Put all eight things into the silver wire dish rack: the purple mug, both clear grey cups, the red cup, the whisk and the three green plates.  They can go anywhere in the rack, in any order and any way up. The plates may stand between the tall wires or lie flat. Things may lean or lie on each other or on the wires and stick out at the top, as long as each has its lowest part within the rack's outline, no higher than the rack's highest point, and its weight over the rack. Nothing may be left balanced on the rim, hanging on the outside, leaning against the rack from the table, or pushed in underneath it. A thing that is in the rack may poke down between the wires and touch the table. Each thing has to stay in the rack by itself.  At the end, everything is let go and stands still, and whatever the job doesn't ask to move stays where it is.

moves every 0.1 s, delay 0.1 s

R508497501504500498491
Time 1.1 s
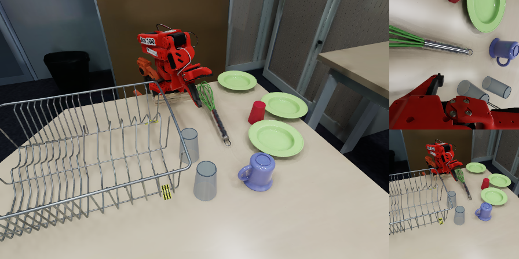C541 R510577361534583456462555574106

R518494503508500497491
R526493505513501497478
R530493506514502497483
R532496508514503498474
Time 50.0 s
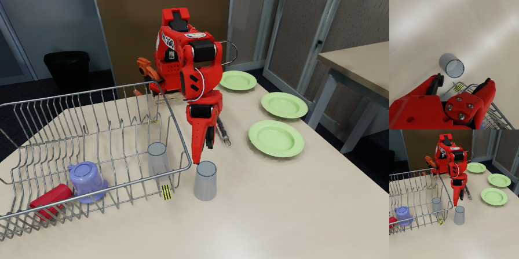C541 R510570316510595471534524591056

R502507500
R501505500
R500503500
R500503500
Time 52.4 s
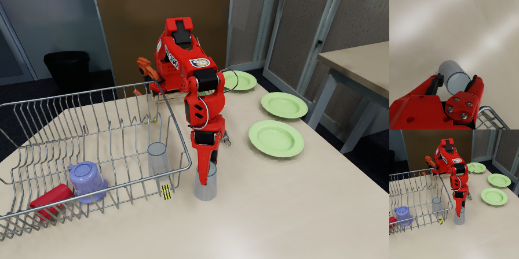C541 R511581314510595471534524591040

R496503500501502500461
R496503500501502500461
R501494500499501499490
R506484501498499499490
R506479503499498499490
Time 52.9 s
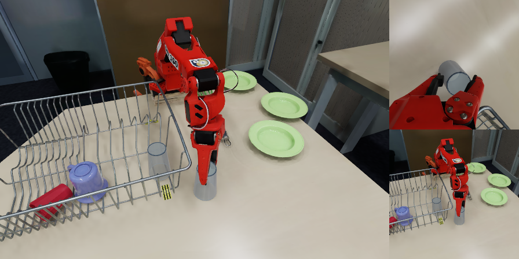C541 R511580314510595472534523591040

R505476504
R504484501
R502494499
hold
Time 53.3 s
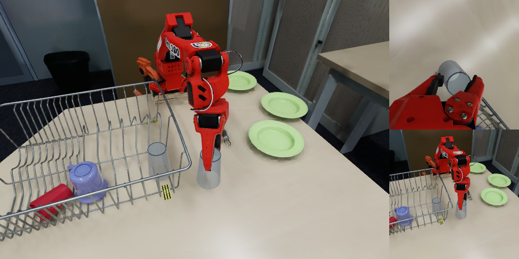C541 R513573315511595471533524591040

hold
hold
R501495501499500499490
R502488501496500498490
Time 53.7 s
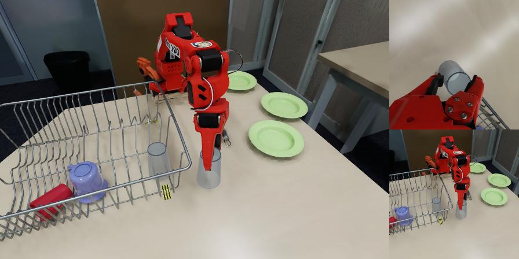C541 R513573315511595471533524591040

R504474500492500497490
R504466500490500495490
R490457496487504495490
R474454493486508496490
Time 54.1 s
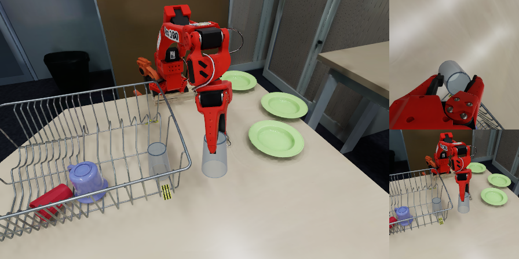C541 R514561315516590459534534588040

R465471493491510499490
R462487494497511501490
R463499497502511502490
R462501498502511502490
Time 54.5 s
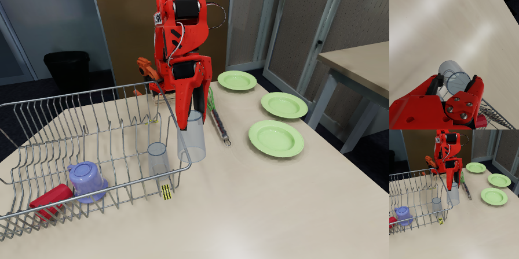C541 R503552313511586451545540580040

R462505500504512502490
R462508502505512501490
R464514501506511501490
R465520500506511501490
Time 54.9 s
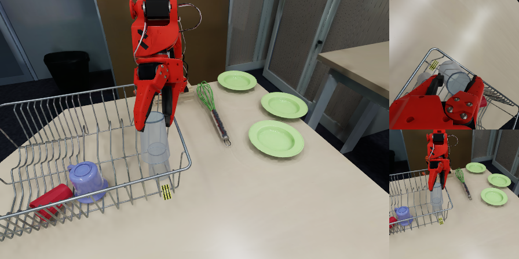C541 R489553313503588453557538573040

R470525498506510500490
R474529498507510499490
R478531497505509499490
R481531497504509499490
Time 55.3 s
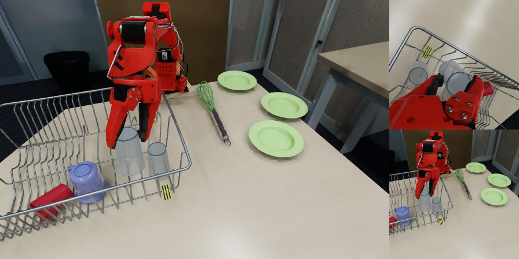C541 R479562312498592460565532569040

R488521499504506499490
R490518499503505499490
R490519498502505499490
R490517497501505499490
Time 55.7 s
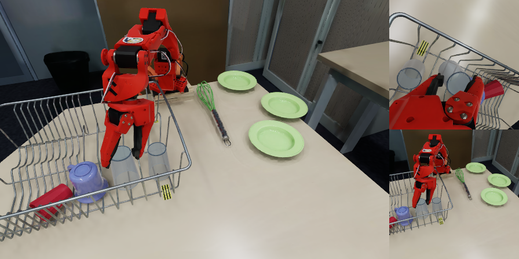C541 R475571312497594466569527567040

R492513499501504499490
R493509498499503500490
R493509499
R493510500501503500490
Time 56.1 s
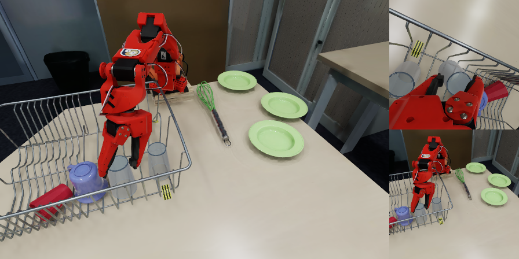C541 R474575310496594465571527565040

R494510501502503499490
R494510501
R494507500
R494506500
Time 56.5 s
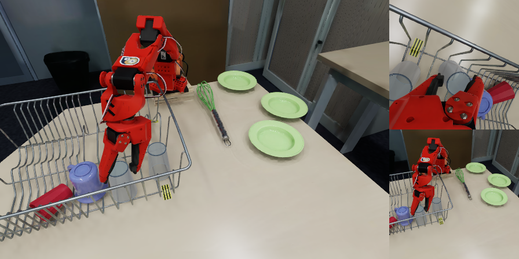C541 R473579311496594467572526564040

R495504501500502500514
R495503501500502500513
R495502501500502500512
R495502501
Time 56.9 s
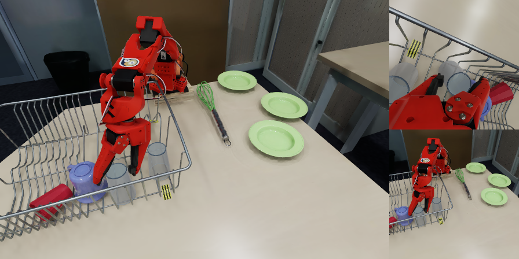C541 R473579310496594466572527564050

R496503501
R495502501
R496502501
R496503501
R496503502
R496503502
R495501501
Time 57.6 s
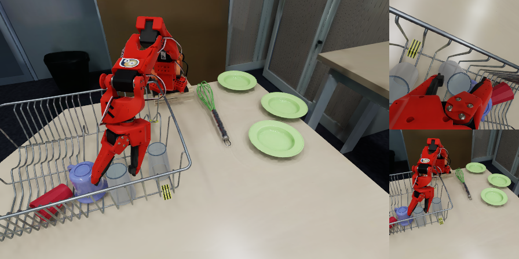C541 R473579310496594466572526564052

R495502501
R496502501
R496502500
R495501501
R495501501
R496502501
R496502501
R496503502
R496502501
R495502501
R501488501498501500500
R507476501498500499500
R515468503498503497500
R522467506499506495500
R526473511501506494494
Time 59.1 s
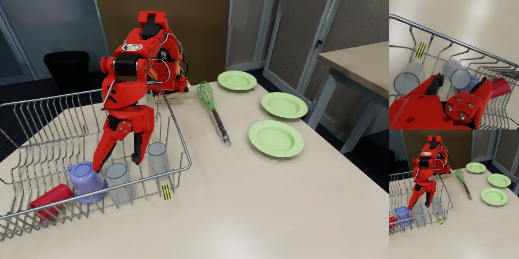C541 R476571312497594467576524560052

R526480514502507494494
R527485518502508494490
R528490521503507494493
R527494523504507494491
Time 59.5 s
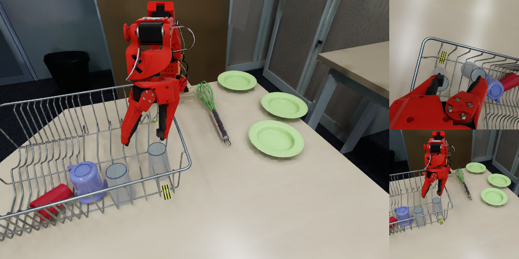C541 R487563318502594467584516551043

R526496524504507494494
R525498525503506495500
R525500525503506495500
R524503526504506495500
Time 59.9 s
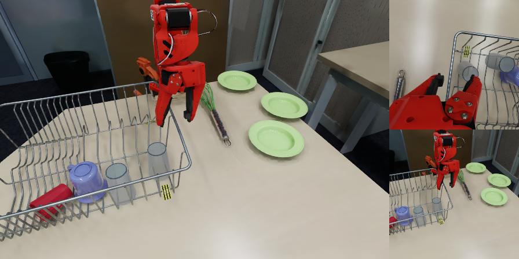C541 R498561328507596473590506543037

R522505528504506495500
R520508529504506496500
R519509529504505496500
R517512529504504497500
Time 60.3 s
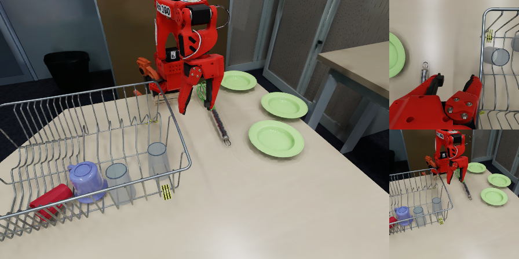C541 R507564339510597478594498533037

R516513529504505497500
R514516530504504497500
R512517530503503497500
R510518530503502497500
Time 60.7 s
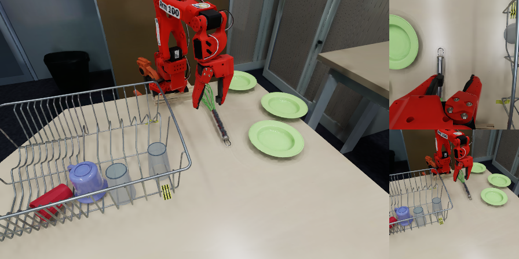C541 R513569351513598483596492526037

R510518529503501497500
R508518527503500498500
R506516523502499498500
R504514519
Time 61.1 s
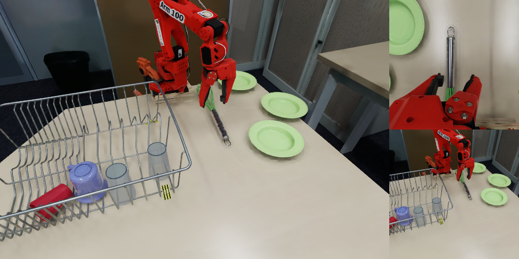C541 R517576363516598487596488524037

R503512514501499498500
R502510511
R501508509
R501507507501499499500
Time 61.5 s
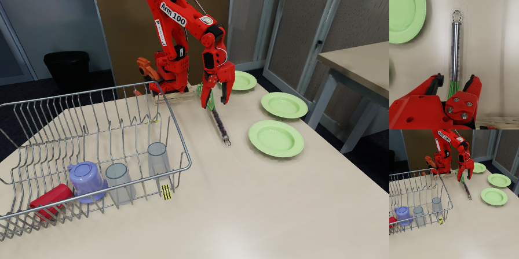C541 R518581368517598488596486525037

R501505505
R499506504
R498507503501500501500
R497508503
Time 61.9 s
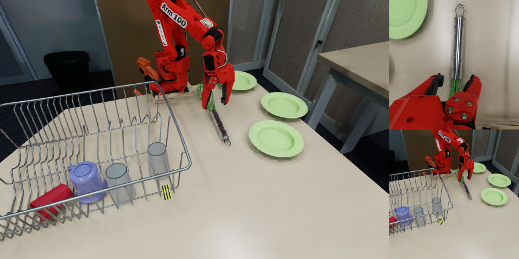C541 R519583370519598489595484526037

R498508503501501502500
R498506502
R498503501
hold
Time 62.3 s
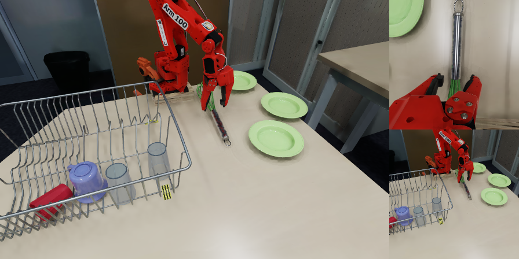C541 R518584370518598489596485525037

hold
R500507499
R500512498500502500500
R498515499
R497516499
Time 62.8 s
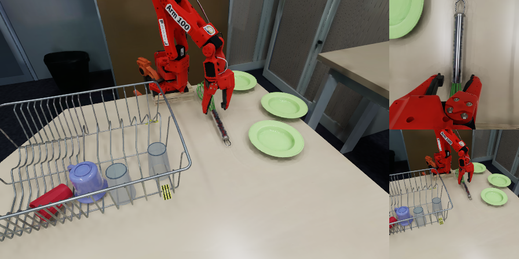C541 R519587370519598489596484525037

R496515499501503501500
R496514499501503501500
R495507497500504500483
R493501495500506499483
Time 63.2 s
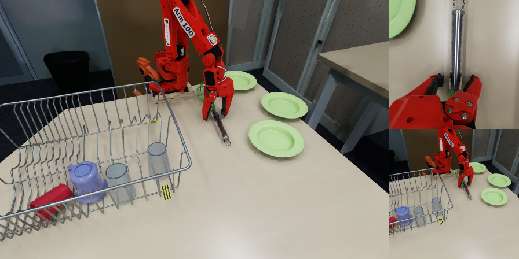C541 R519592370519598489596484524036

R495501496500505499466
R498502499500501500473
R497501500500501501486
R498501501501501501486
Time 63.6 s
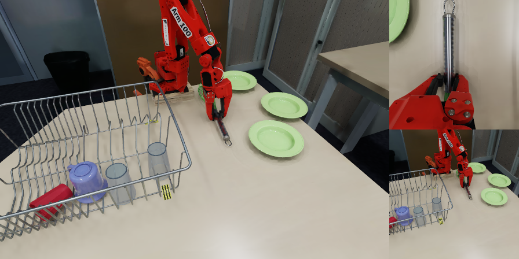C541 R518592368520597487596483520015

R498501500500501501486
R497496500
R496491501501500502490
R498483500
R501477498
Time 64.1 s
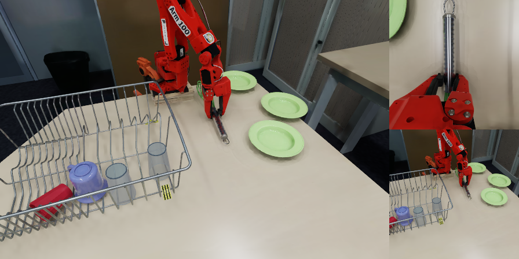C541 R516590370516598490597486520015

R503484497498501497490
R502494497498501497490
R501498498
R500499499
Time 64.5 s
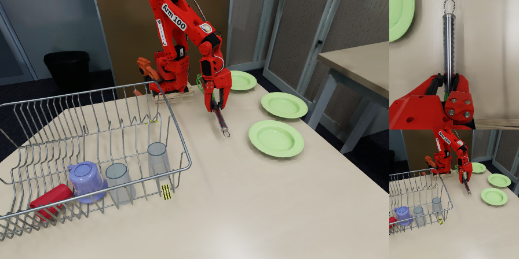C541 R517585369517598489597485520015

hold
R498492495500503500490
R496485490500506501490
R494475482499510500490
R490470478499513499490
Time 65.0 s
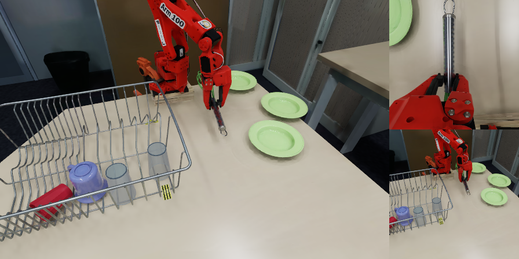C541 R515582368514598489598488514015

R485467472499517500490
R480468469501520502490
R479474470500518501490
R479480474500516501490
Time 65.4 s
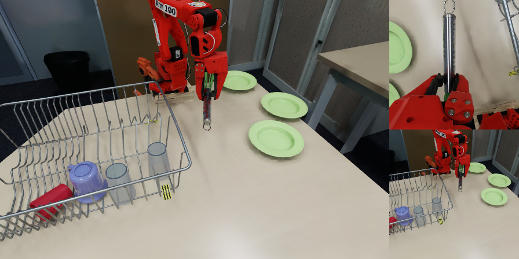C541 R510568357511598486599488491015

R477484477501515501490
R475487478501515501490
R471491480501516501490
R469493481501516501490
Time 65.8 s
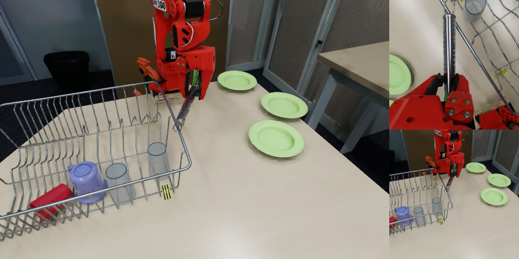C541 R501562348506599485595490470015

R467497484501516501490
R465498486501516501490
R464500489501515501490
R464501490501515501490
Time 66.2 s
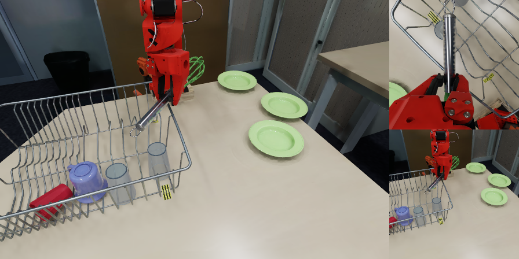C541 R488561342502599486587491451015

R463502493501515500490
R463502495500515500490
R463503498500514500490
R463504499501513500490
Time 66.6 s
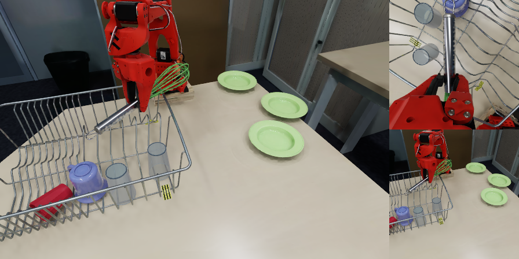C541 R474562339499599487575492434015

R463505501501514500490
R463506502501514500490
R463508504500513500490
R463510505500512500490
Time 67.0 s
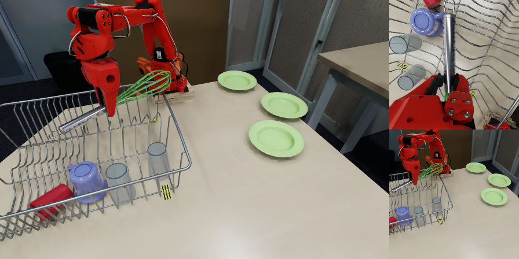C541 R460564339496599489562493422015

R465513507500512501490
R466515507499513501490
R468518510500513500490
R471518512500511500490
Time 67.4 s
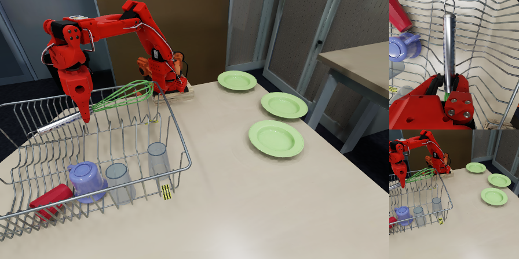C541 R448570342495599491548494412015

R481511509500507500490
R486510508500506500490
R487512508500505500490
R487513510501506500490
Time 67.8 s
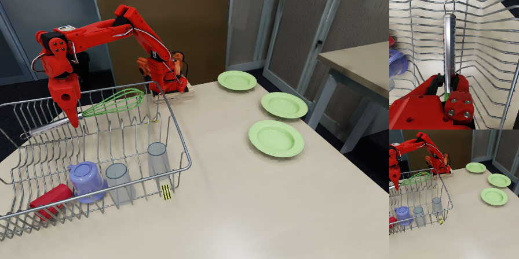C541 R441575345494599492538494408015

R490510508500504500490
R492509508501503500490
R493508506501503500490
R493507505500503500490
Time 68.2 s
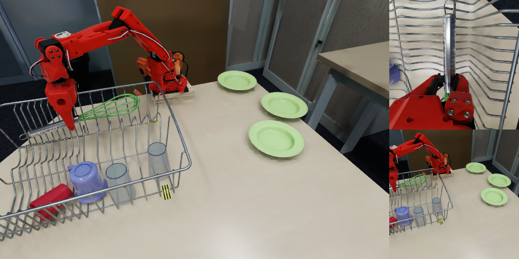C541 R438579347494600492534495406015

R494507505
R495504504
R496504504500502500490
R496506504
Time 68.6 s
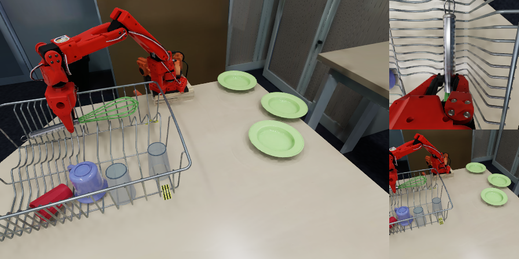C541 R437581348494600493532495405015

R496507504
R497504503500501500514
R498501503500501500513
R497500503500501500511
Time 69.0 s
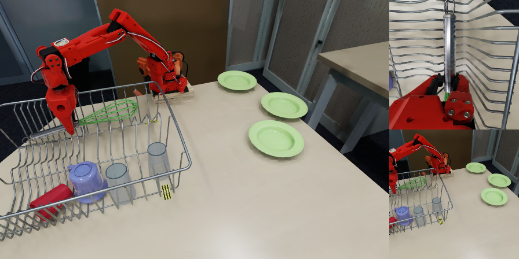C541 R436582348494600493531495405020

R498501503
R498501502
R497501503
R498501503
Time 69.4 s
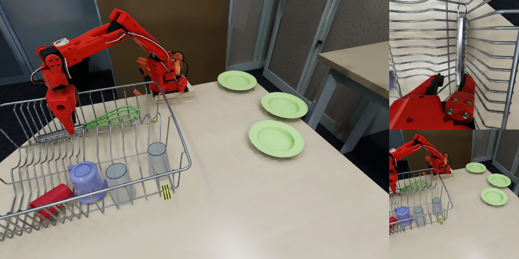C541 R436582348494600493531495405027

R498501503
R498501502
R498501502
R498501503
R498501502
R498501503
R498501503
R498501503
R498500502
R498501502
R497501502
R497501503
R498501503
R502489498499497501500
R506478493499493502500
R512474488499486502500
R516476482498480503500
R519481483499479502500
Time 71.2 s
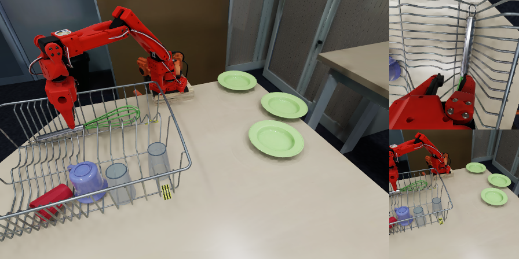C541 R439576346494599492542495410027

R519483484499480502500
R520486486499480502506
R521488486499479502506
R522491488500479502508
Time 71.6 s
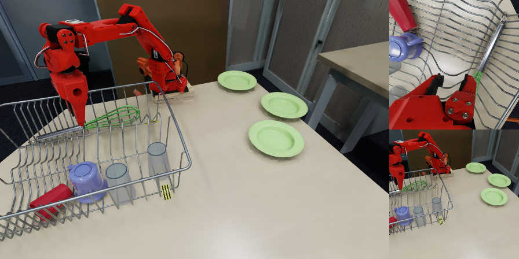C541 R447569339494599488566495425030

R523493489501480501505
R524493491500480501506
R525494490500479502500
R524494490499479502500
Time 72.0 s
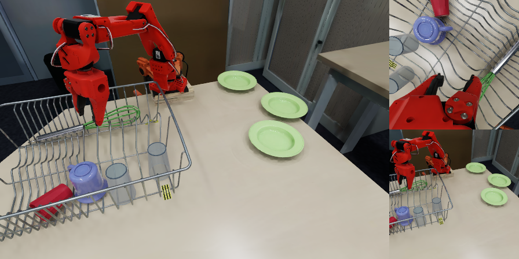C541 R456566334495599487585497447037

R524495490499479502500
R525494492498480502500
R526495493499480502500
R525496493499479502500
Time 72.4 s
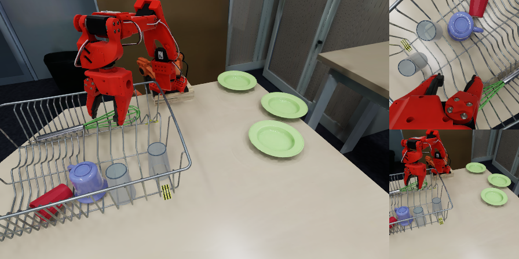C541 R466564331497599485596499473038

R525497494499479502500
R526496496499480502500
R526496496499480502500
R526497497499479502500
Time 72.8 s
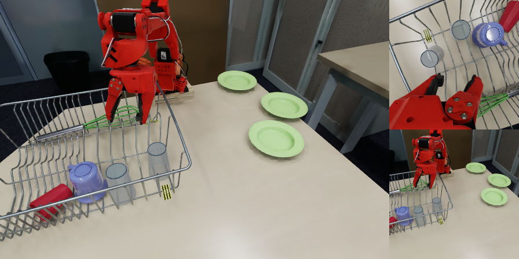C541 R476563329499599484600501502038

R527497499499479502500
R527497501500480502500
R526497500499480502500
R526498501499479502500
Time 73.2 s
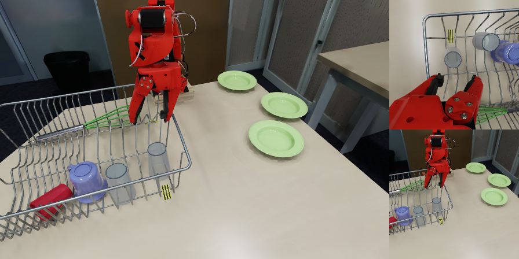C541 R487562328502599483595504530038

R526498503499479502500
R526499504499480502500
R526499504498479502500
R526500504498479501500
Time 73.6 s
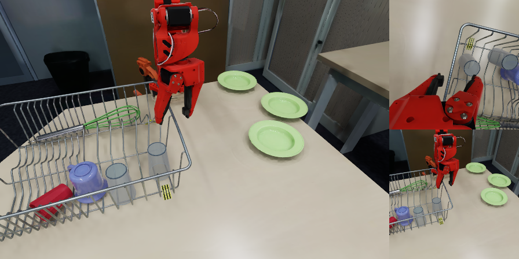C541 R498561329504598483583506556038

R525500506498480501500
R524501508498480501500
R524501509499479502500
R524502510499479502500
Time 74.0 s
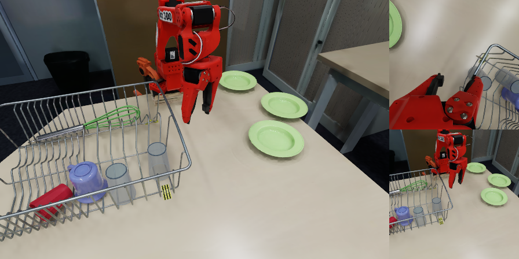C541 R508561331507598483564509577038

R524503511499480502500
R522504513499480502500
R521504513499479502500
R521505514499479502500
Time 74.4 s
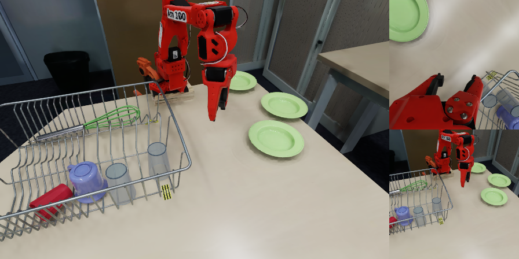C541 R517563336509598485539510592038

R521505514499480501500
R520505515498480501500
R519506516499479502500
R519506516499479502500
